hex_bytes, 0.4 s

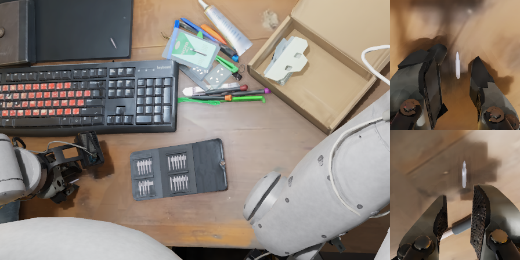R -13 816 -2, 0 100 0, -81 0 58, 18. L -462 842 61, 0 100 0, 38 0 -92, 17. Camera 854, -22 96 18, 97 23 0

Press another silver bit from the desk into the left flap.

800800800800800800DAA8067F77F0800800800E09
